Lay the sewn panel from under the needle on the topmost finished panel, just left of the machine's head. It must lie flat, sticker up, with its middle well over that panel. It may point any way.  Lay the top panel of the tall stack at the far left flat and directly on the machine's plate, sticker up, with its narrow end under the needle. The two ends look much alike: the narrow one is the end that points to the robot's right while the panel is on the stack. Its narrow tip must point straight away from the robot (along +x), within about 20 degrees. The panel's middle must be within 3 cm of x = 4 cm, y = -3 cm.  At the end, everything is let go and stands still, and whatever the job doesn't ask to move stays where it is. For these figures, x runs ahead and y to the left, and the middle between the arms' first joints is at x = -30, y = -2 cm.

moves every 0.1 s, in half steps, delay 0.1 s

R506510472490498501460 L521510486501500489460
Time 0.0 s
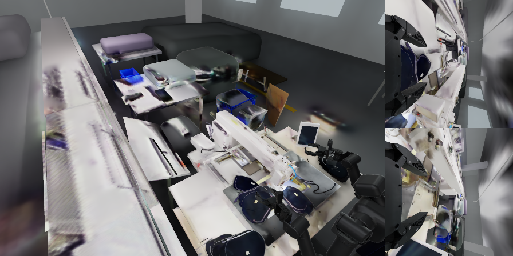C539 R747803561425525562564501577108e827825457 L626806457473527592596499529108e686827343

R510520444479498505460 L544520474503498479460
R510516448482498504460 L539518474503498481460
R512518449480498503460 L540516472503498481460
R513522439477498505460 L548522467504498477461
R514520433476498507467 L551522464505496475471e557504474
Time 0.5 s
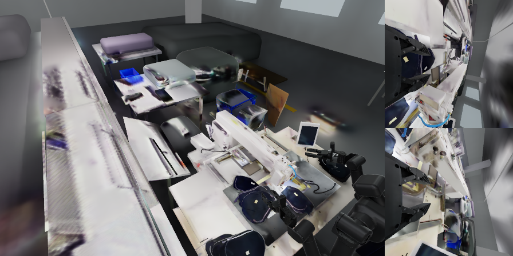C539 R750808549423533555562515577057e826827454 L635810451477528593594483529058e696830343

R514522433474498506480e489510483 L551524464505496475482e556498464
R516522433475498504492e525498488 L547528460502496476493
R520524438477500504500 L550528463502498476500
R527530437474500502500 L550526466504496477500e565492469
R528534436472500501500e564488478 L554528468505496475500e567482457
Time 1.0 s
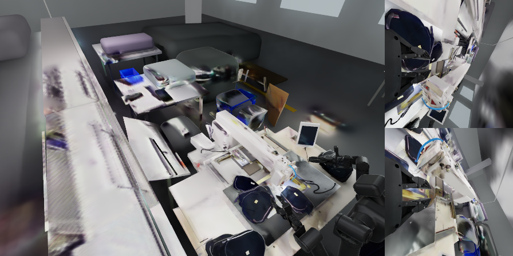C539 R751813531420540545558535574031e828828450 L649815444482529594588462529035e711831339

R527534437472498501500e558488473 L554532464501498473500
R520538438472498501500 L557532467500498475500
R511536438473500499500 L557530472502496476500e563454432
R509538434473500499500e580472457 L561534472501498473500e559434409
R503542431474498497500e585464458 L569542474499500472500
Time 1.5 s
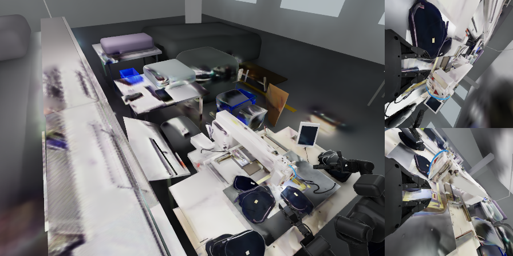C539 R755819515418547533556553564031e841825443 L663821437486529595577443529035e727824328

R502546426473496495500 L568542476498500474500
R497544426472496496500 L571538479501500473500e545420431
R497528455483498498500 L546524487500500484500e517438443
R492528457486498497500e529480484 L552530488498502483500
R487530445480498496500e531480485 L560530490500500479500
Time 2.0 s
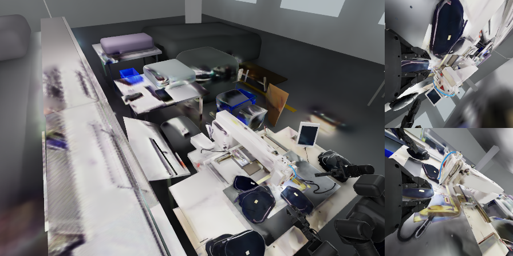C539 R754827501418553523556564553031e853820435 L677829432491530595564429529035e737807312

R485540428474496493500 L568534487500500475500e530438466
R489528453484498496500 L549524490501500482500e503448465
R483528456486498497500 L549528490500500484500
R475532450481500494500 L559532491500500479500
R468538434476498494500 L568536492500500475500e512456482
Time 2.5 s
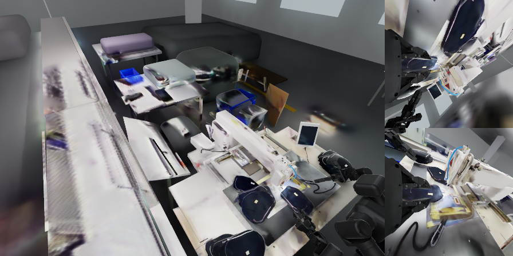C539 R750834489420559513558570542031e856818432 L690835430495530595552420528035e742797306

R479526454484498496500 L544524494500500484500e488462473
R477526458487498495500 L549528493500502484500
R469532453483500493500 L559532496499500481500
R459536441480498491500 L568538496499500477500e499472486
R471520461487498495500e492504510 L545522497500500484500e474476477
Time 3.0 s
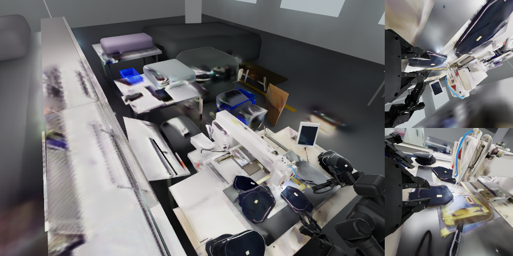C539 R744843477424565503563572531031e855819432 L703842429500530595539412528035e745789303

R469518460486498497500 L551526494500502484500
R466530454483498493500 L559530496501500482500
R458536443480498491500 L568536496499500477500e490488490
R470520463486500497500 L545522497500500484500e467490482
R471516466488500498500 L552524497500502484500
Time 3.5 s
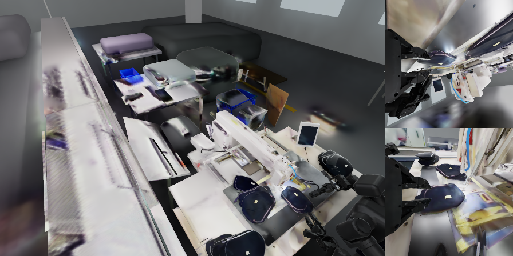C539 R736850466428569493567571521031e850822433 L715848428504529595525407528035e742786301

R469522465487500495500 L558530498499500481500
R466522458484498496500 L561532497499500481500e482502495
R473516469488500498500 L547522498501500487500e466504488
R485506485 L542518498501502487500
R494500494 L534516500500500488500
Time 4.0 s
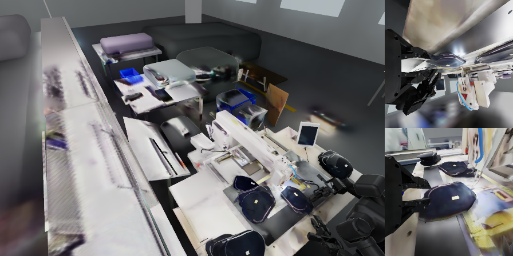C539 R731855459431571486569571514031e845825432 L727854428508529595513405528035e737786299

R496498500 L528514499500500491500e473508495
R496498500 L522510501501500494500e462510491
R496498500 L523510499500502496500
L519506499501500494500
L514506499
